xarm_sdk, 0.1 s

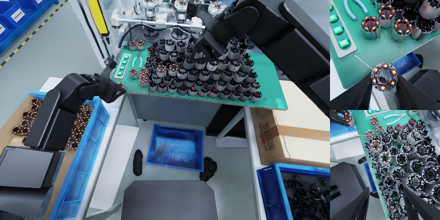R 590 -70 418, 28 44 -85, 89 -45 6, 53. L 576 205 258, 52 -42 -74, -62 -78 1, 36. Base. Camera 218 27 717, 50 0 -87, 0 -100 0
right.set_servo_cartesian([589.7, -70.4, 418.2, 176.2, -31.3, 65.1])
right.set_gripper_position(450)
left.set_servo_cartesian([576.3, 204.8, 258.2, 179.1, -42.1, -37.7])
left.set_gripper_position(304)
base.move(0.0, 0.0, 0.0)

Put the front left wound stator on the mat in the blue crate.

right.set_servo_cartesian([600.6, -60.9, 412.6, 175.0, -27.5, 72.7])
right.set_gripper_position(449)
left.set_servo_cartesian([556.5, 225.5, 255.0, 178.8, -42.2, -36.2])
left.set_gripper_position(0)
